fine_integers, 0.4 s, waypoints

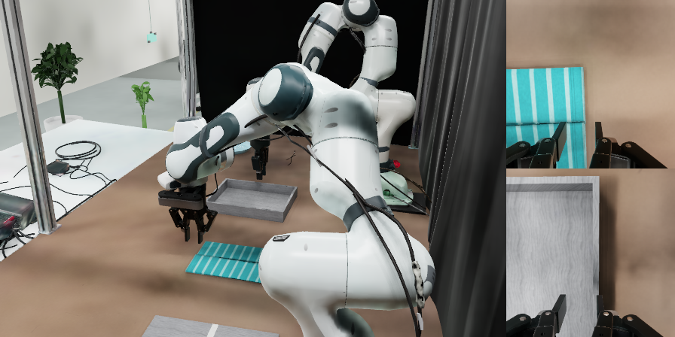R 393 -455 81, -4 0 -100, -2 -100 0, 37. L 458 44 74, 1 1 -100, 100 0 1, 35. Camera -39 1166 758, 26 -90 -36, -96 -27 0
39335,-45544,8133,-31396,321,631,3673,45759,4405,7364,22178,22226,151,3470

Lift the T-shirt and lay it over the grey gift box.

39866,-47108,7602,-31383,439,660,3721,46075,2837,6587,22225,22249,53,3479
